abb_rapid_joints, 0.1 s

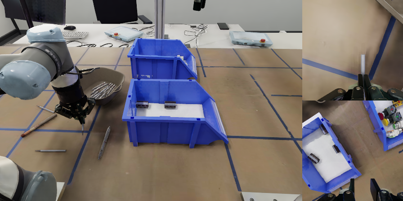R joints 103 -85 80 -86 -90 -47, 492 -126 382, 1 0 -100, 86 -50 1, 28. L joints -87 -86 -144 -40 90 -16, 331 259 47, 0 0 -100, 33 -95 0, 5. Camera -68 -18 508, 74 5 -67, 5 -100 -2
T_ROB_R: MoveAbsJ [103.0,-84.8,79.5,-85.6,-89.9,-46.6], vmax, fine, tool0;
T_ROB_R: g_MoveTo 27.6;
T_ROB_L: MoveAbsJ [-86.6,-85.7,-143.7,-40.1,90.2,-15.7], vmax, fine, tool0;
T_ROB_L: g_MoveTo 4.8;

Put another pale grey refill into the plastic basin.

T_ROB_R: g_MoveTo 27.9;
T_ROB_L: MoveAbsJ [-86.7,-82.0,-141.9,-45.6,90.2,-13.7], vmax, fine, tool0;
T_ROB_L: g_MoveTo 0.0;
